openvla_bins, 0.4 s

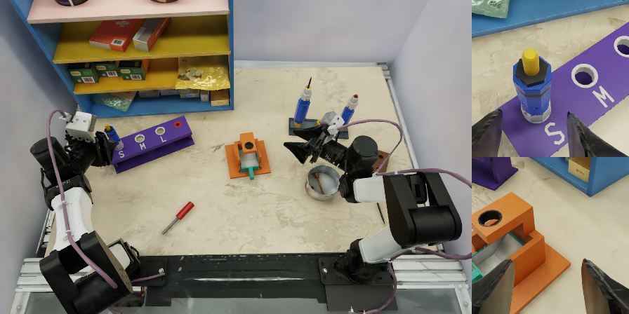R 160 -54 936, -81 -52 27, 58 -71 40, 45. L -361 -45 919, 19 -67 72, 98 16 -10, 43. Camera 949, 0 -49 -87

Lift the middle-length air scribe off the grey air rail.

163 119 137 125 140 146 133 128 128 128 128 128 129 128
